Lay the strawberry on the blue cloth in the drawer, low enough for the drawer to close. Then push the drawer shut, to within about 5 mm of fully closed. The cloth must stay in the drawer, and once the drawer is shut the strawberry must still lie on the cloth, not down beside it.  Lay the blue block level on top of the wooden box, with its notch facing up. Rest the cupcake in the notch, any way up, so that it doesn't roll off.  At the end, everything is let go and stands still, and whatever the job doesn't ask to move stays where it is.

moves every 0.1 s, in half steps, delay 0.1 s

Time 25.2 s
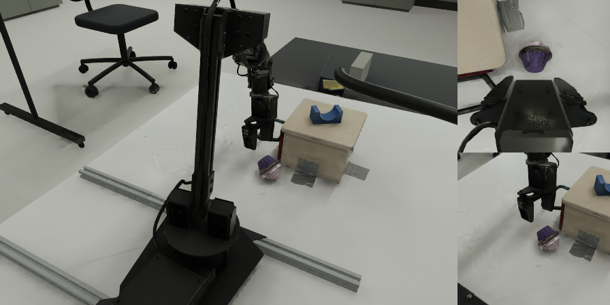C536 R517606402504597477560516578051

R506498497
R504498498
hold
hold
hold
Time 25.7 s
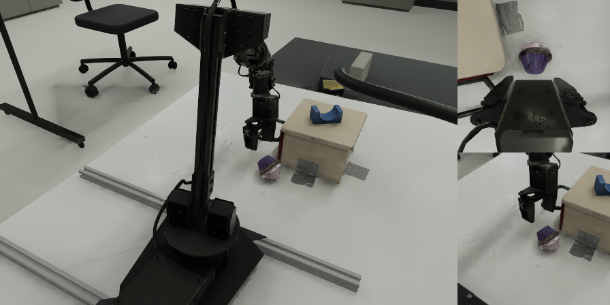C536 R517607401504597476562516577051

hold
R503516494498498500500
R508530487
R508544483
R506552481
R502540486
R501526490
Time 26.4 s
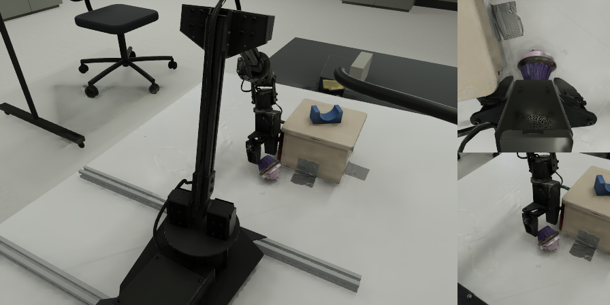C536 R519615399505597477562515577051

R501512496500496500475
R500506498500496500475
R500502500498498500485
R500502500500498500485
R498502500500498502485
